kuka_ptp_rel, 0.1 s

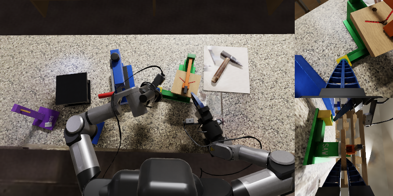R joints -45 -83 86 -125 72 56 -42, 454 -187 108, 89 45 0, 0 0 100, 14. L joints -75 44 -53 -101 59 73 56, 494 -4 75, 47 -35 -81, -60 -80 0, 0. Camera 147 1 1083, 28 5 -96, 2 -100 -4

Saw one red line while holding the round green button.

R: PTP_REL {A1 -0.13, A2 -0.05, A3 -0.08, A4 0.33, A5 0.06, A6 -0.24, A7 0.45}
R: GRIP(0.0)
